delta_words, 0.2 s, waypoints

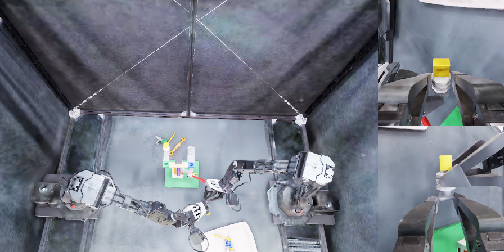R 106 1180 196, -55 64 -54, -75 -66 -2, 18. L 105 1177 165, 67 70 25, -63 71 -30, 23. Camera 1256, 2 90 42, 100 -3 0

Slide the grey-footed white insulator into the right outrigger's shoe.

R right 0 tipaway 0 open 13 L right 0 tipaway 0 close 23
